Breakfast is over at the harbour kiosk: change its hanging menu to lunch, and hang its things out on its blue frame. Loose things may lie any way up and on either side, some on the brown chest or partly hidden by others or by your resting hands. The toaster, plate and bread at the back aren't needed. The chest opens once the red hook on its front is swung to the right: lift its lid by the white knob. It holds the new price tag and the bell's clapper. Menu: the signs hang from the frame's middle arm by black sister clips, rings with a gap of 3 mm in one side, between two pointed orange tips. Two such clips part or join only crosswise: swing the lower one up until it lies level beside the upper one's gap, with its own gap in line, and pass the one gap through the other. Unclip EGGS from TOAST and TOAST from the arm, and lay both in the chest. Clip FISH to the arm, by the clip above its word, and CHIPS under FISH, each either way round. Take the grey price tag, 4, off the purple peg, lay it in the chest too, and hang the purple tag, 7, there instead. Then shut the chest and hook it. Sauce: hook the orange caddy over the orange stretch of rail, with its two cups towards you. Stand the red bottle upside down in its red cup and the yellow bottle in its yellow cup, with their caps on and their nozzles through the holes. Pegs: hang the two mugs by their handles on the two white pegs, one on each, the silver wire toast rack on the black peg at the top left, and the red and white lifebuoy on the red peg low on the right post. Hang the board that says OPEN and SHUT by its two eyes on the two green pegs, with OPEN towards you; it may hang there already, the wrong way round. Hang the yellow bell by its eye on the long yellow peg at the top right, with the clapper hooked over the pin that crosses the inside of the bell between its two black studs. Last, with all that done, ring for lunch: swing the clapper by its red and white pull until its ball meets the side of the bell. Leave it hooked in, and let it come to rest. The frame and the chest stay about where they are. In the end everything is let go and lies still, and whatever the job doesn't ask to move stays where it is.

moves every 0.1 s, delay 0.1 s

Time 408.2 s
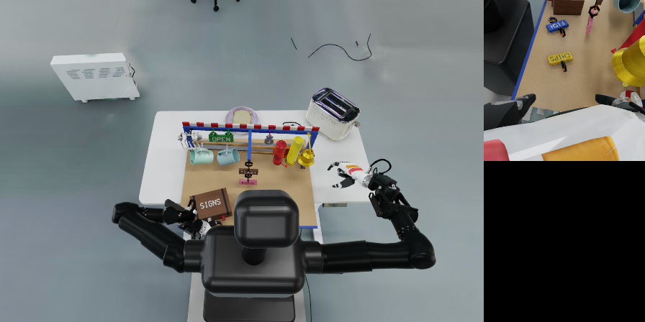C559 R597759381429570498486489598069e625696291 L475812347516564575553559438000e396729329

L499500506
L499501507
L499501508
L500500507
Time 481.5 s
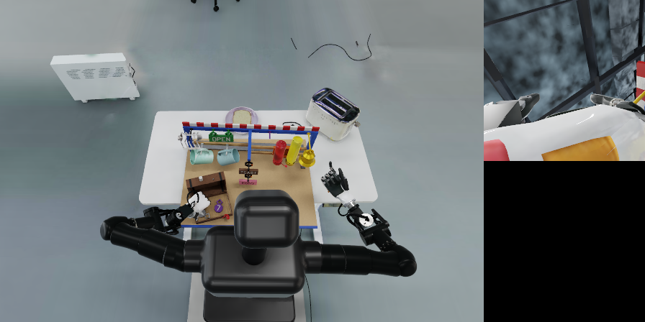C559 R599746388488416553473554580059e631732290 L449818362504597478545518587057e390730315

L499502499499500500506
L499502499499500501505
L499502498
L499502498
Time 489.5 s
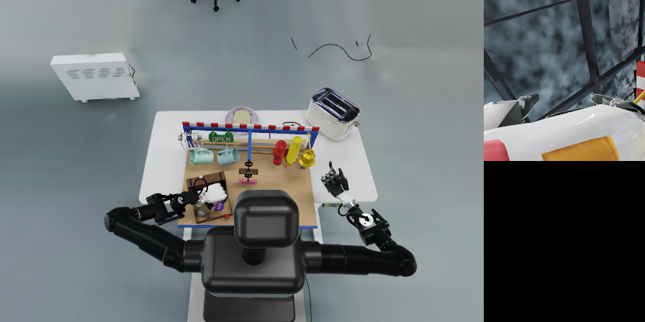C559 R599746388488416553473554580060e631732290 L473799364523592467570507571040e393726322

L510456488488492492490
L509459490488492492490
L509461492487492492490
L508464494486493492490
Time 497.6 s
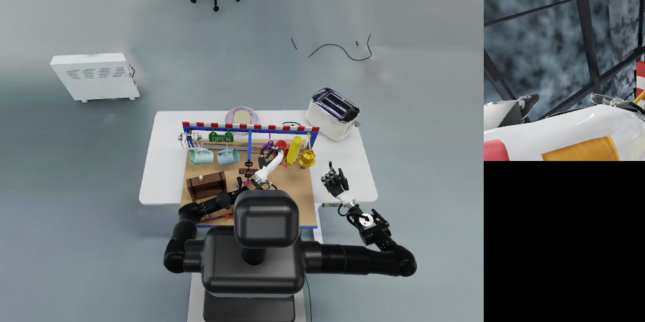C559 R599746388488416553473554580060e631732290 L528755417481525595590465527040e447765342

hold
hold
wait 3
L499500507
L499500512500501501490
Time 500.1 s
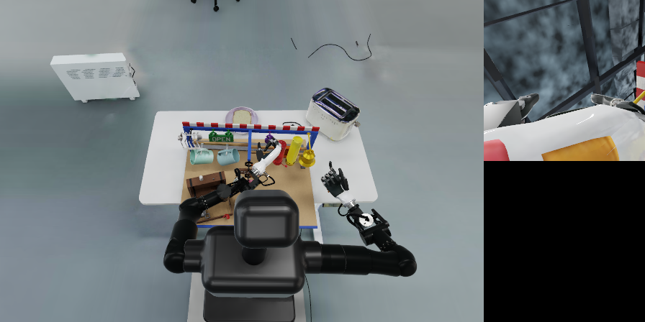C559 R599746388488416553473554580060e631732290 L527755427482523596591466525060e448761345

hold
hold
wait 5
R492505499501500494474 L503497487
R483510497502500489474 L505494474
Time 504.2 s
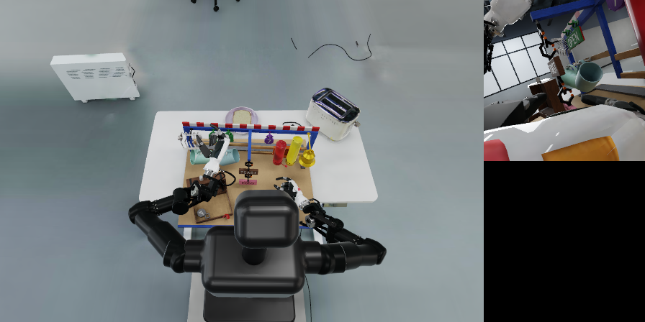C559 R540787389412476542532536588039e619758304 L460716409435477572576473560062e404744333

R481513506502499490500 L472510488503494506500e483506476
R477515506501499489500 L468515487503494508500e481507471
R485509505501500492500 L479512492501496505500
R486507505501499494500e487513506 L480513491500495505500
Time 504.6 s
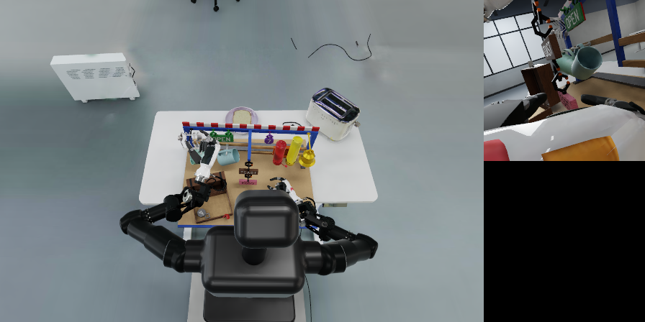C559 R532792391410487541536529589039e614763310 L450720405432469566573478564062e398745324

R484512506501499492500e483517506 L475514487502494507500
R481515506501500491500 L471519486502493509500
R487509504501500494500 L481514491501495506500e493506478
R489505504501500496500 L482517491500495507500e495510478
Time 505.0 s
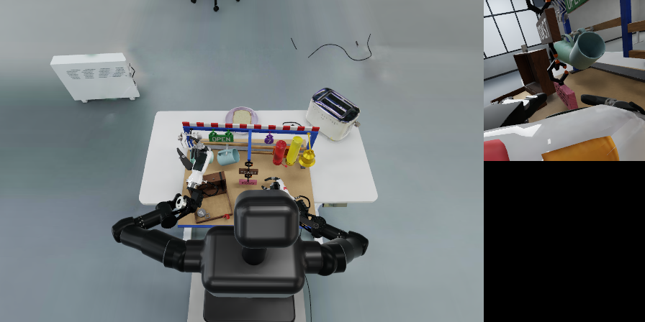C559 R527796393408496540538524589039e609767312 L441724400431460560570482569062e394743317

R490508505501501494500e485514499 L477520487501493508500
R487509505501500494500e482517498 L474525486500492509500
R492508502 L484517491500495506500
R498503501 L485519491500495507500e499509481
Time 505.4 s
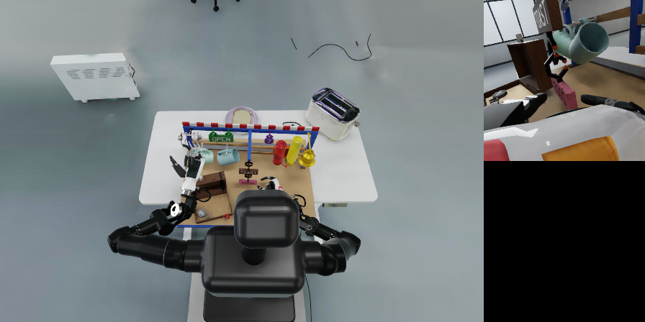C559 R522800394409502540540520589039e604771313 L433732395431451553565489575062e392746308

L481523488501493509500e500513476
Re493510488 L477531487499491510500
Re491513485 L486519492499495505500
R501503499 L489518493499495504500
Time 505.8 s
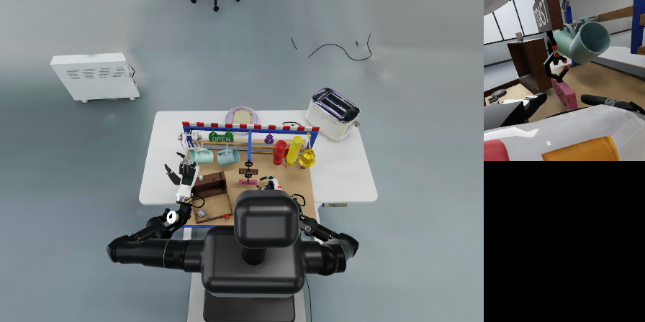C559 R522799395408502540540520590039e603773312 L427740391432443547560495580062e392749301

L489518492500495506500e505515482
L488521493498495506500e506517480
Re490511486 L489517493499495505500
Re489512485 L494511496500497503500
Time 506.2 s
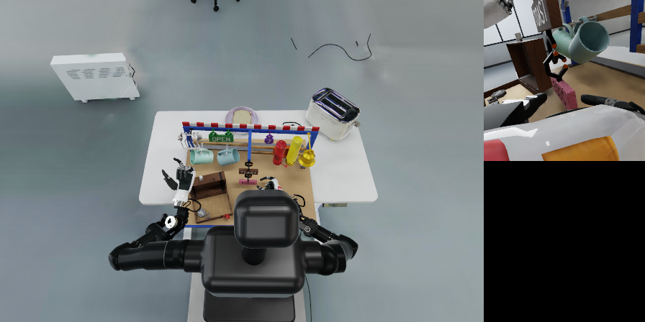C559 R522799395408502540540519590039e602774310 L423747388434438543554500584062e393753296

R501502500 L495509497500497502500
L496508497500497502500e506510489
L496508497499498502500e506511487
Re491508489 L495507497499498502500
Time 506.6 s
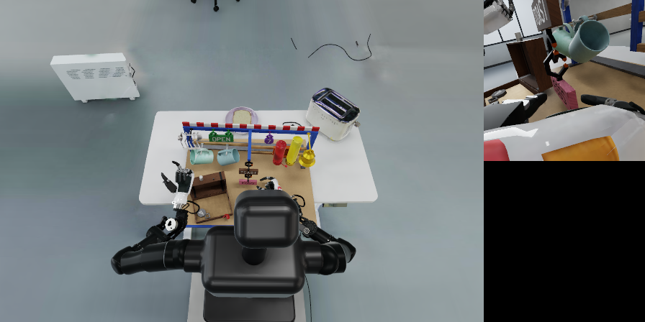C559 R522800395409502540540520589039e600777307 L421750386435435540551502586062e395756293

Re491509488 L496507498
L497507498500498502500
L497506497e507510490
L497504498e506508491
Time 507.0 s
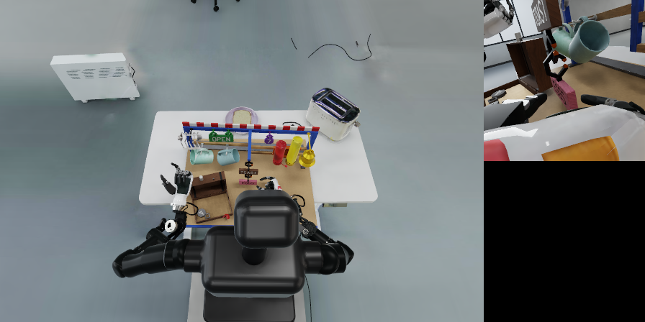C559 R522800395409502540540520589039e598778305 L420753385436434539549504587062e396758291

L498502499
hold
hold
hold
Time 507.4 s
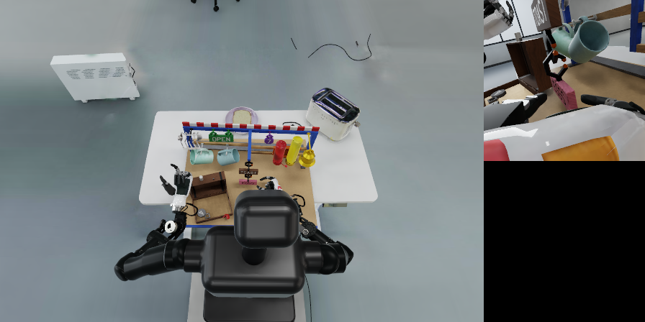C559 R522800395409502540540520589039e597779305 L419753385436434539549504587062e397760289

hold
hold
R496504503501500500500
R493508506503500500500
R494505505
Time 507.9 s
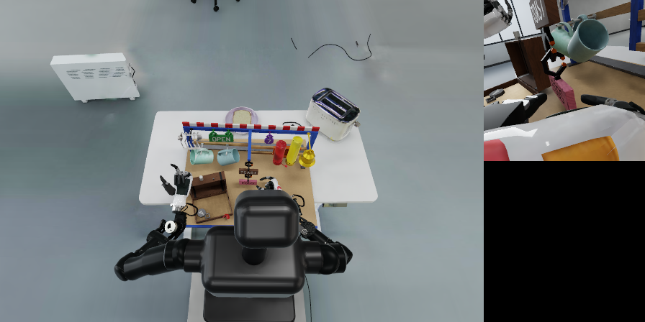C559 R521802396409502541540518590039e596779305 L419753385436434539549504587062e397760289

R494503504
R493503504
R492503503e489505499
R494502503e490505498
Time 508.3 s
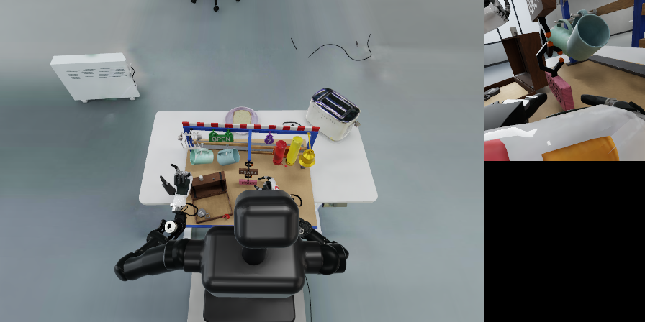C559 R519803397409502540540518590039e593780306 L419753385436434539549504587062e397760289

R496503502
R496504502
R494503503
R495502503
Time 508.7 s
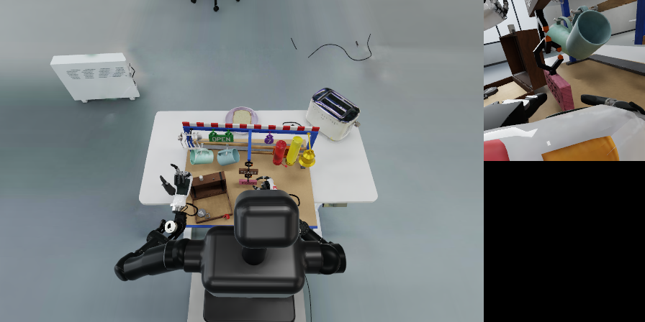C559 R516805398409502541540518590039e590782305 L419753385436434539549504587062e397760289

R497500502
R499499501
R499498500
R499498501
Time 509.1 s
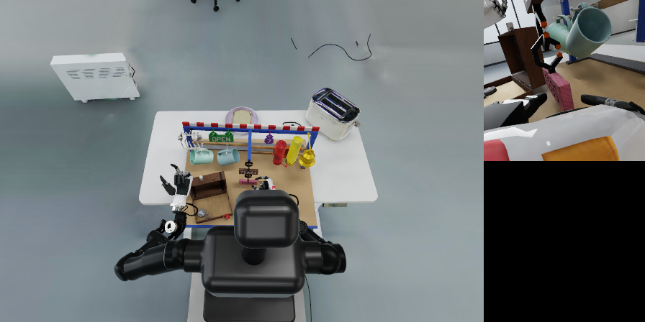C559 R516806398409502541540518590039e589782306 L419753385436434539549504587062e397760289

R499498501
R499498501
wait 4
R500500500500500500462
R500500500500500500462
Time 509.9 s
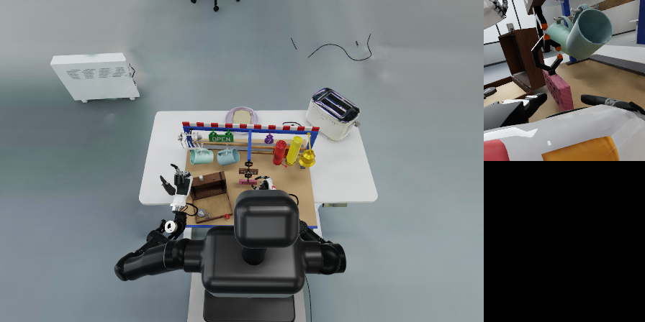C559 R516805398409501540540518590013e589782306 L419753385436434539549504587062e397760289

R500500500500500500491
R500500500500500500492
R500500500500500500492
hold
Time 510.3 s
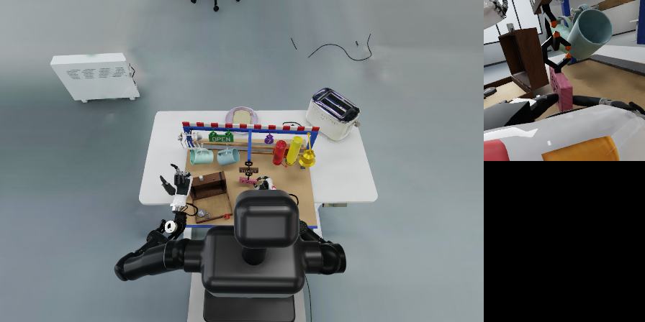C559 R516805398409501540540518590012e590781307 L419753385436434539549504587062e397760289

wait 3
R502498501502496496492
R505496502504493492492
R507493504507492488492
R507491504509492486492
R507490505511494486492
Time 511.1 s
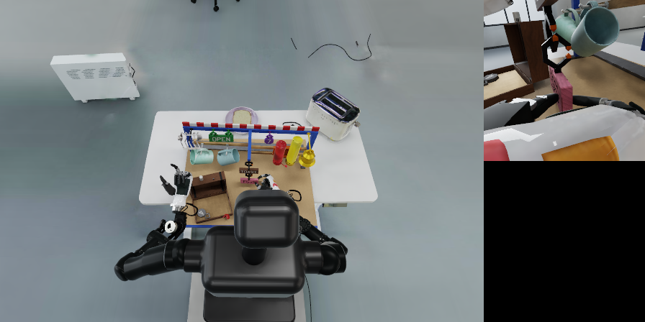C559 R518804399406511532533506594012e594779309 L419753385436434539549504587062e397760289

R506490505512496486492
R505491504512497486492
R506492505512497486492
R506492505512496486492
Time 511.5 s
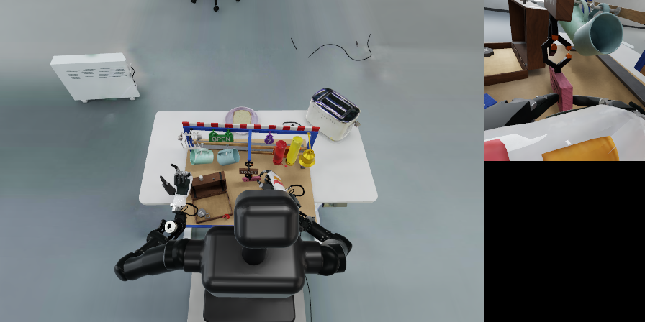C559 R520800402408527530525480595012e598775313 L419753385436434539549504587062e397760289

R505492505512495486492
R505491505512495486492e504496502
R504491505512495486492e504497501
R504492504510494486492
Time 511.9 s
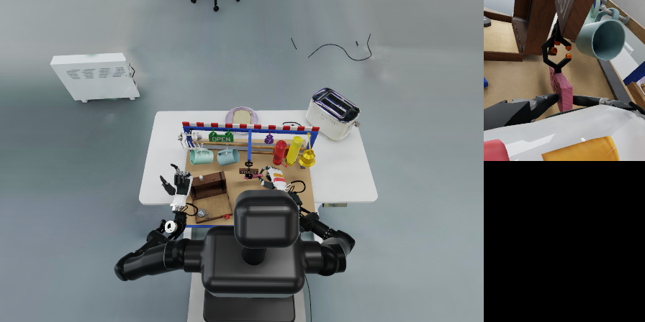C559 R522797403412538529514461591012e600773315 L419753385436434539549504587062e397760289

R503492504510493486492
R502489505511493486492
R501490504510492486492
R501490504510491486492
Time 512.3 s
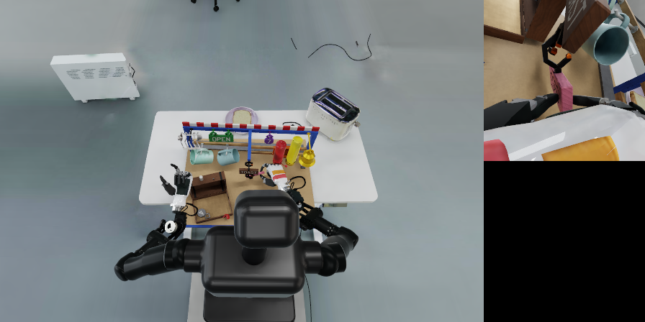C559 R523793405419551528495446584012e603769318 L419753385436434539549504587062e397760289

R501490504510491485492
R500490505509491485492
R499489505508490486492
R498489505507490486492
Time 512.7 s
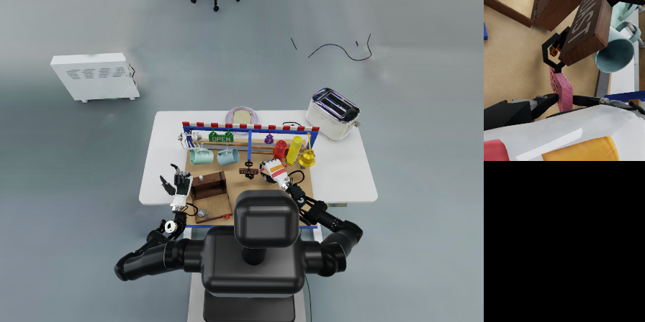C559 R522789406428565524469438572012e606762324 L419753385436434539549504587062e397760289

R498490505507490485492
R497490504507489485492
R497491504506489486492
R496491504506489486492
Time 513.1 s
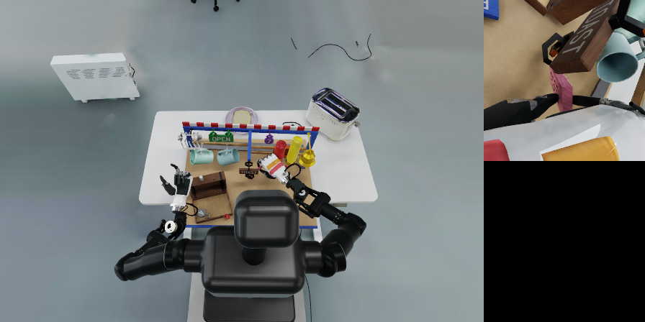C559 R520786407439577520446441560012e608755329 L419753385436434539549504587062e397760289

R496491504505488485492
R496491504504488486492
R496491505504488486492
R496493504502488486492
